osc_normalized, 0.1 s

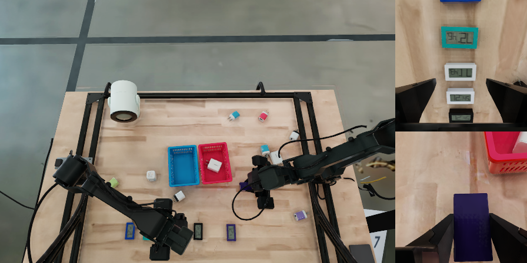R -44 -183 50, -1 60 -80, 100 3 2, 30. L -198 120 53, 0 0 -100, 100 -1 0, 78. Camera -273 -5 1031, 42 1 -91, 0 -100 -1

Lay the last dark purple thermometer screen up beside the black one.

[-0.012, 0.001, 0.030, 0.044, -0.076, 0.054, 0.51, 0.005, -0.013, 0.024, -0.058, -0.018, -0.023, -1.00]
